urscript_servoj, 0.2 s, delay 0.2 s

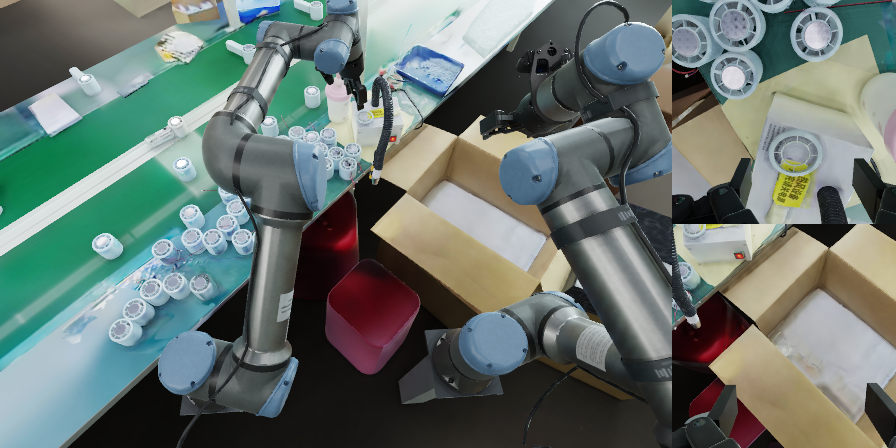R joints -73 -55 -112 -77 83 15, 375 -363 405, 45 0 -90, 0 -100 0, 87. L joints -107 -139 -43 -83 83 -128, 755 -92 185, 5 -15 -99, 94 35 0, 72. Camera -144 19 954, 51 -3 -86, -6 -100 0
servoj([-1.2721, -0.9595, -1.9616, -1.3462, 1.4418, 0.2560]) # right
rq_move(1) # right
servoj([-1.8589, -2.4176, -0.7480, -1.4548, 1.4459, -2.2314]) # left
rq_move(45) # left

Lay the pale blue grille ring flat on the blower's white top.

halt
